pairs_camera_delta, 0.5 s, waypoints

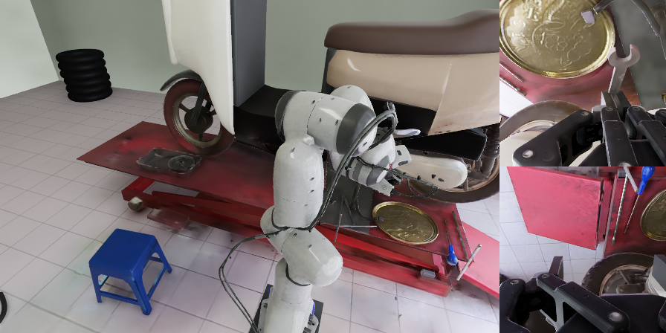R 918 111 757, 17 49 86, -93 -21 30, 89. L 538 65 1127, 43 47 77, -68 -39 62, 8. Camera 900, 0 -84 -54

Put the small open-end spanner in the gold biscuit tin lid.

L: position x=+48 y=+61 z=+30 rotation rx=-1.6 ry=-0.7 rz=+1.7 grip=-8
